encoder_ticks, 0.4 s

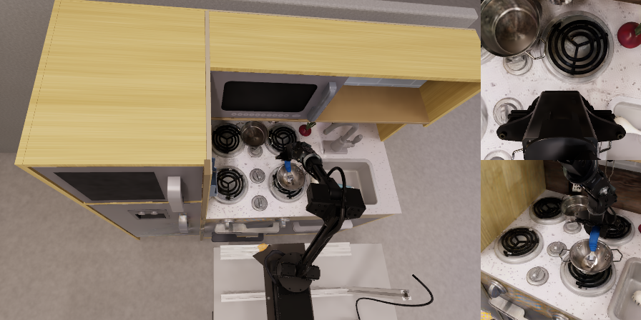R joints -9 21 25 20 25 -36, 359 -41 140, 34 6 -94, 17 -98 0, 22. Camera -1 250 1005, 37 -14 -92, -5 -99 13
1948,2290,2327,2272,2331,1638,22

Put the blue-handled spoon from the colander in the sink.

1904,2227,2285,2199,2474,1698,20
